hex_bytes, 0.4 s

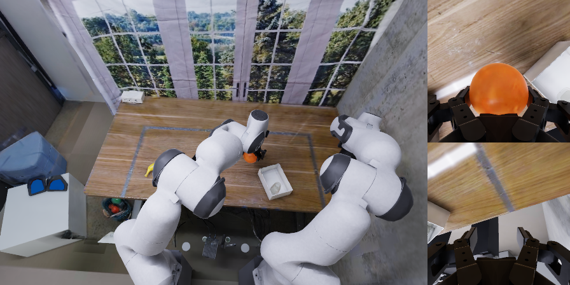R 589 1002 468, -26 84 -48, 88 -1 -48, 56. L 201 1028 599, 3 100 0, 87 -3 -49, 71. Camera 1156, 1 83 55, 100 -1 0

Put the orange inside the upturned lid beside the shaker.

80080080080080080057280BA467C77FE7F57B1A23
